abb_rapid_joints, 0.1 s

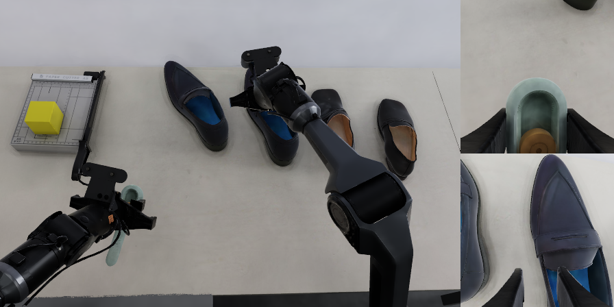R joints 27 122 -107 -13 51 20, 503 -115 160, 50 4 -86, 16 -99 5, 27. L joints -28 67 -31 14 22 -23, 258 173 145, 55 -21 -81, -31 -95 4, 42. Camera -11 3 859, 47 -5 -88, -4 -100 4
T_ROB_R: MoveAbsJ [26.9,122.1,-106.7,-13.0,51.1,20.3], vmax, fine, tool0;
T_ROB_R: g_MoveTo 26.6;
T_ROB_L: MoveAbsJ [-28.4,67.3,-31.0,14.1,22.1,-23.3], vmax, fine, tool0;
T_ROB_L: g_MoveTo 42.4;

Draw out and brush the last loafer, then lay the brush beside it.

T_ROB_R: MoveAbsJ [29.9,126.5,-114.9,-12.2,56.3,19.1], vmax, fine, tool0;
T_ROB_R: g_MoveTo 27.5;
T_ROB_L: g_MoveTo 0.1;
